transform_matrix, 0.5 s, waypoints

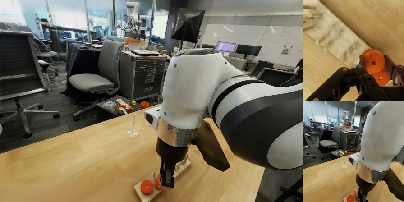R 503 363 46, 0 -1 -100, -69 73 -1, 36. Camera 380 560 399, 67 -60 -45, -61 -78 12
matrix: -0.726 -0.688 -0.005 0.503 -0.687 0.726 -0.012 0.363 0.012 -0.005 -1.000 0.046; gripper: 0.036

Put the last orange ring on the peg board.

matrix: -0.725 -0.689 -0.001 0.509 -0.689 0.725 -0.006 0.368 0.005 -0.003 -1.000 0.040; gripper: 0.000
